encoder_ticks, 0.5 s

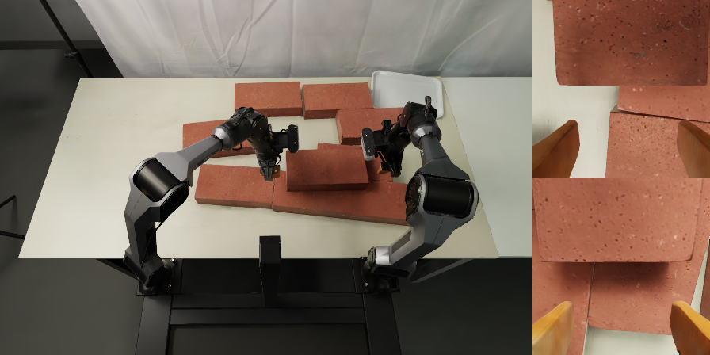R joints -12 95 -64 6 62 -105, 301 -329 133, 8 7 -99, 100 2 8, 71. L joints -44 111 -88 -13 59 54, 295 -26 128, 7 -27 -96, -100 0 -7, 70. Camera -177 -5 952, 46 1 -89, -1 -100 -1
1916,3125,1323,2115,2759,858,71,1549,3316,1044,1898,2714,2660,70

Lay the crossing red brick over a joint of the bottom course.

1954,3167,1403,2123,2643,881,71,1527,3374,1071,1882,2618,2662,70
